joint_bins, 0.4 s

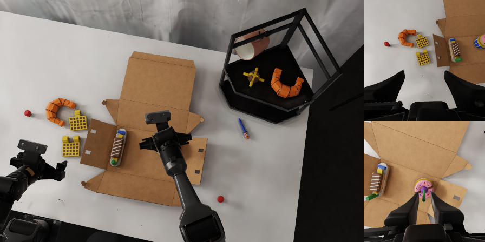R joints 37 111 -92 -2 63 12, 368 -57 114, 19 8 -98, 39 -92 0, 30. L joints -1 52 -35 -5 47 6, 222 282 162, 50 -3 -87, -7 -100 0, 97. Camera 122 -165 1272, 27 6 -96, 21 -98 0

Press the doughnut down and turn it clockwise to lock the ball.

128 127 131 128 124 127 77 128 128 128 128 128 128 249
